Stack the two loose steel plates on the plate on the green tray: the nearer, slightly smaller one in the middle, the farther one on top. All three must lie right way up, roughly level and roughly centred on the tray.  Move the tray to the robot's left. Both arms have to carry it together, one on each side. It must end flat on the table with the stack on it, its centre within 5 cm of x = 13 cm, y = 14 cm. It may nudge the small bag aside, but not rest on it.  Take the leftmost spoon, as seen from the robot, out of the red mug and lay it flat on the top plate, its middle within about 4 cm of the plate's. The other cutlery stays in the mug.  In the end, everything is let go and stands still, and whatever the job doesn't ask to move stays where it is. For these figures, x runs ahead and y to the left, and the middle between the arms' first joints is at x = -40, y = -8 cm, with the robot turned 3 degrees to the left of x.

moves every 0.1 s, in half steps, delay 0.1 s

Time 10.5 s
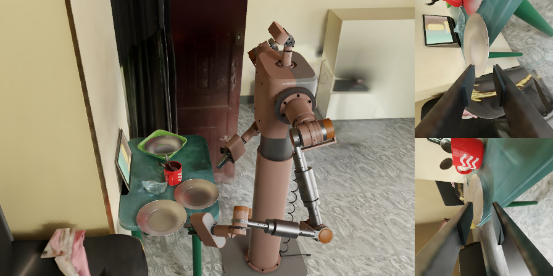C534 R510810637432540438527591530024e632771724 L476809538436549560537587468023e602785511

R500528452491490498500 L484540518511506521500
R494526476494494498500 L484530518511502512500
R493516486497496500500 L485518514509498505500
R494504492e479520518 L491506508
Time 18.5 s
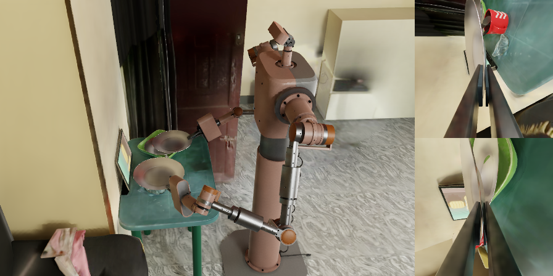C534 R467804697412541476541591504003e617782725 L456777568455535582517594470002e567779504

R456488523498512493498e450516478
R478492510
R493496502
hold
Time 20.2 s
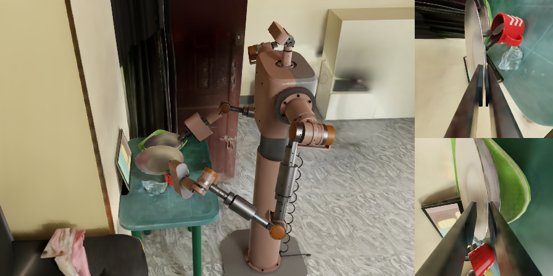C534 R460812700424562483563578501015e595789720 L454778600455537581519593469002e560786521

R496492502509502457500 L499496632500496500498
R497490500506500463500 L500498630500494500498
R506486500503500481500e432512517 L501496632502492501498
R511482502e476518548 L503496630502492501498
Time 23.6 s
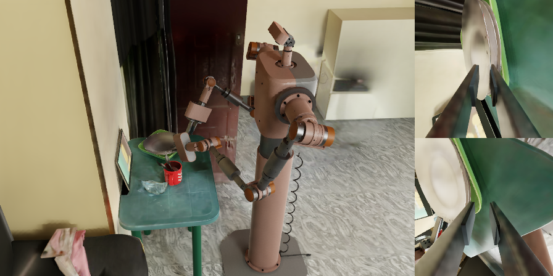C534 R472809714459584464571554545019e566797752 L452809679451558565535581453015e540782569

L500498503460500473500e406424543
L499494502463502475500
L501492498469502478500
L502486489482502490500
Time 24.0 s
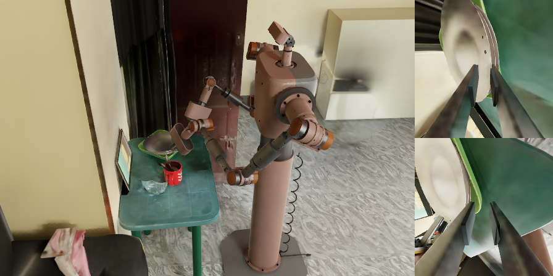C534 R472809714459584464571554545019e566797752 L454808679466581547550558436015e524769574

L505484483493500499500
L513484479
L518482476e521526492
L511490467494502510500e528534490
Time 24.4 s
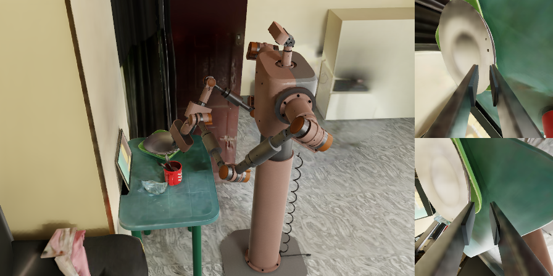C534 R472809714459584464571554545019e566797752 L455804675466583545550556433015e519765572

L503500463490502520500
L496504456481504531505
L488504453477506538505
L485514471485504526500e540538503
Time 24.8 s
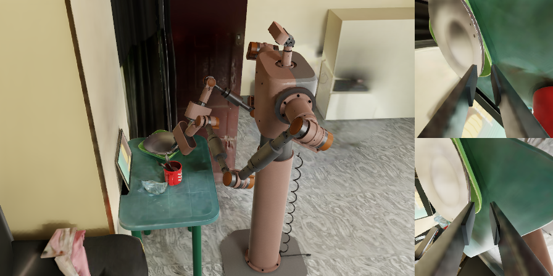C534 R472809714459584464571554545019e566797752 L454803667449578536535557426020e523770569

L486528488492502512500e544536520
L490528499
L492524501
L496512502e517510515
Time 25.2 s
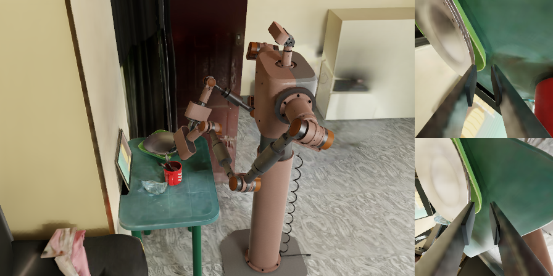C534 R472809714459584464571554545019e566797752 L451809665446577534531556423020e528775570

L500504500e515510513
hold
hold
hold
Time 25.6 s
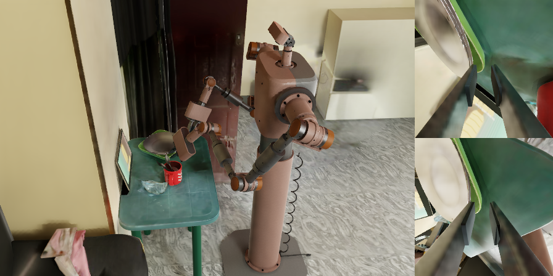C534 R472809714459584464571554545019e567797752 L451810665446577534531556423020e530776571

R500508494 L495512503
R498516487 L491520508
R496520486 L486524509
R492522488 L484524510e514506526
R494514495 L490514505e516506522
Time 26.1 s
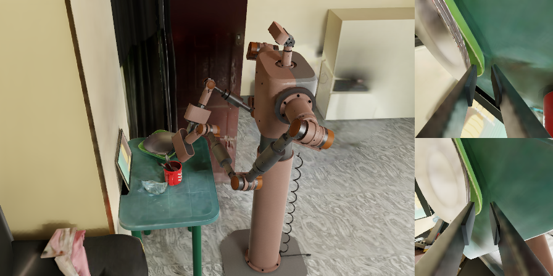C534 R471812711459584464571554545019e568797751 L448814666446577534531555423020e530776573

R498506499 L500506503
hold
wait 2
R500506497 L495506503500498500500
R500514494 L490510505500496500500
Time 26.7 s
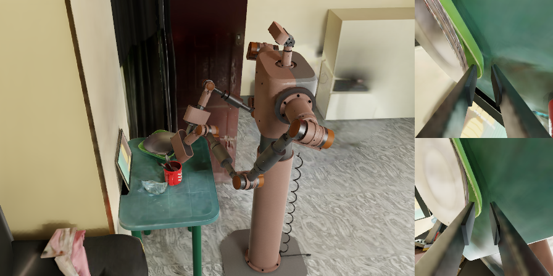C534 R471813711459584464571554545019e568797751 L448815667446577533532556423020e532776575

R494522492 L488518508
R488526489 L484524510
R492520491 L486518507
R497512495 L493510502
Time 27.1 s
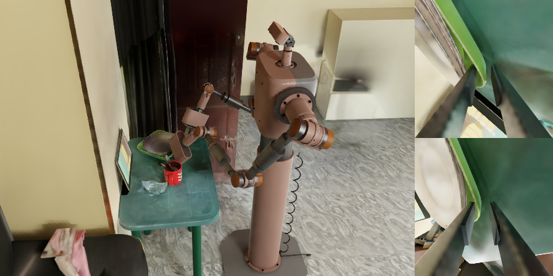C534 R467816709457582464569556545020e569797750 L445818669445577533533556424020e530775576

R498508496500502497480 L497504503500500500480
R498504496501500496480 L499500504500500500480
R503508497502502494500 L499498502497504500491
L500500500497502500492
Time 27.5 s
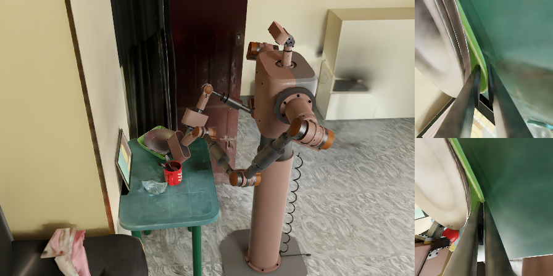C534 R467816707458583463570556545000e568797749 L444818669445577533534557425008e528773576

R500504503 L502502501497502500492
R500504503 L502502501499502502492
R500504503
R500504503
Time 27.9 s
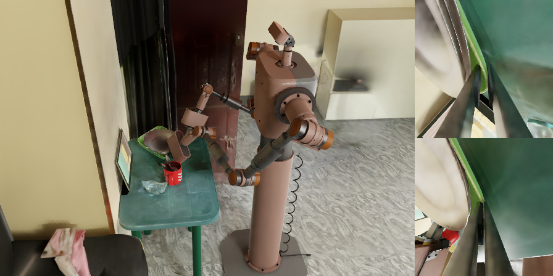C534 R467816707458583463570555545000e567797749 L444818669444576532534556425008e528773576

R502504501
R502504501 L503502503
R500504503
R503498505 L503502500498502499514
R506494508
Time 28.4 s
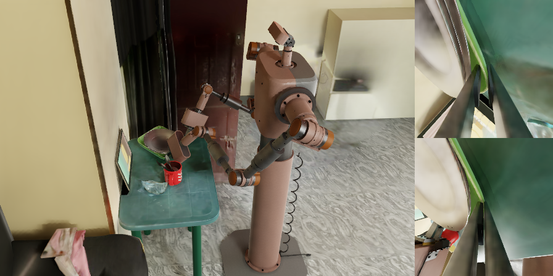C534 R467816707458583463570555545000e567797749 L444818669445577532533556424013e528773576

R509490508
R510490506 L503500500500502500495
R508488507500500500514 L501502498500502500495
R508488509500500500508
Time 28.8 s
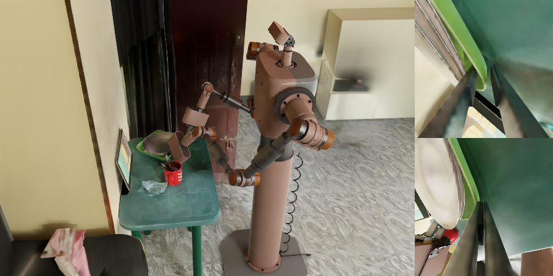C534 R469814709459584464571554545008e567797750 L444818669445577532533555424017e528773576

R506492508500500500511
R505494507500502500511
R505496504
hold
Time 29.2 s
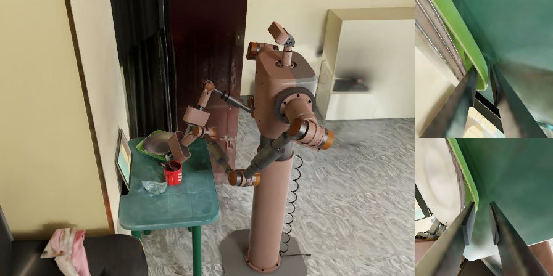C534 R470813710459584464571554545019e568797750 L444819669445577533533556424017e528773576

hold
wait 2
R498494493502520501500 L498500499499498502500
R498488487504538501500 L498500496499496504500
R500498482503526503500 L497500495498496506500
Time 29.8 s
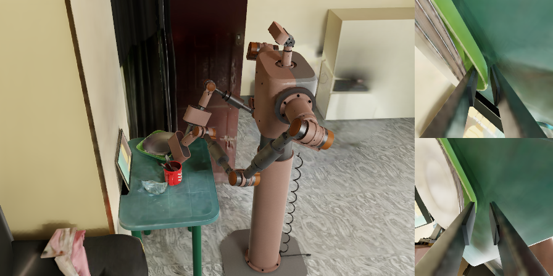C534 R471812710455585472578553535019e569797747 L444818669444576532533556424017e528773576

R498510485502510501500 L497500495498498506500
R501508493
Re501500508 Le509506505
Re501500511 Le508506507
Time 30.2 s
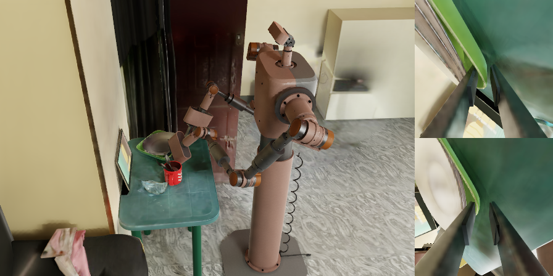C534 R471813708453585475579553531019e571797743 L444818669442575531532556423017e529774576

hold
hold
hold
R494500498
R489498498
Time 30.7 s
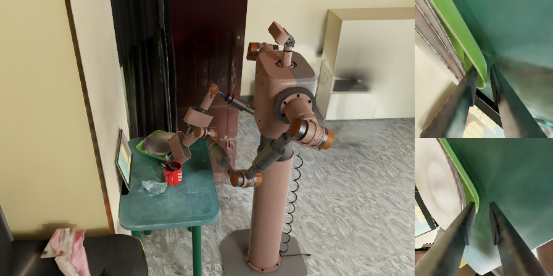C534 R470813708453585475579553531019e571797743 L444818669442575531532556424017e530774576

R486506495
R487516494
R488520492
R487522494502496501500e497500519
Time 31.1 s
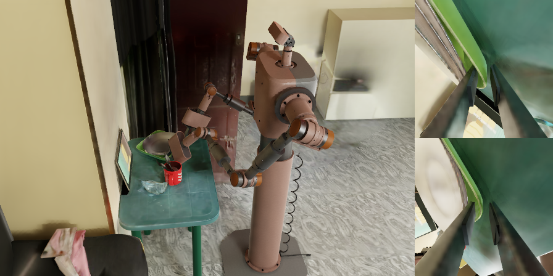C534 R467816707453585475579553531019e569797744 L444818669442575531532556424017e530774576

R490514496502492501500e493500526
R496510502503488500500
R496504502502492501481 L500498500500500500483
R497500500500498500481 L498498496500500500483
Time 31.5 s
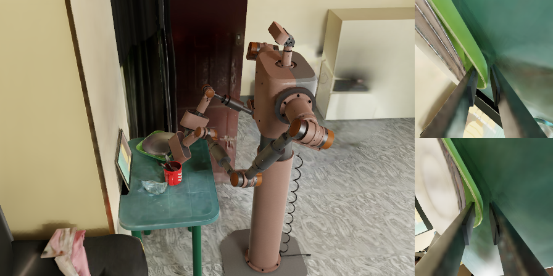C534 R466817706454584472575554539009e568797746 L444818669441575531533557424012e530774576

R499500502498504499491 L497498497499502502489
R499502502498504499492 L498500499499502502489
R499502502498504499492 L500500497499502502489
L501500498
hold
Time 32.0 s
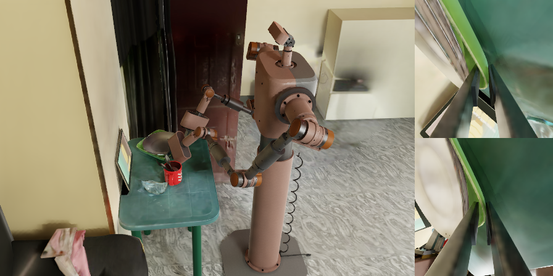C534 R466817705454584472575554539009e568797747 L443818668441575531533557425011e529774576

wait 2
R500498503 L500498500
R500494503 L500494500
R499474502 L500476497
R497458500 L500458497
R496434499 L498434496
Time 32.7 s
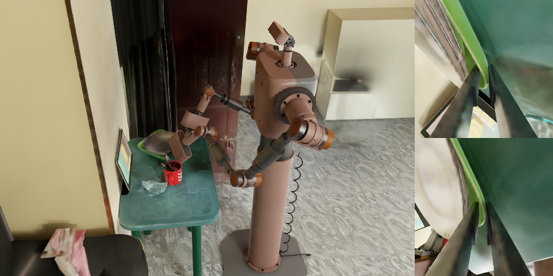C534 R467814705456585472576552539009e564797745 L444814668442575531533556425011e528773576

R495416496 L500418494
R494402495 L498402493
R494396495 L498396490
R491394492 L498394490
